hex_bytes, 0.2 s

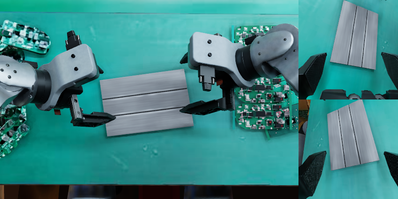R 66 637 61, -72 67 -20, 4 33 94, 82. L -64 638 48, 72 69 -4, 27 -33 -90, 81. Camera 694, 1 100 6, 100 -1 0

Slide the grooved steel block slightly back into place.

7CD8438C68477736FD0007B47DD8C17DD7978C1002
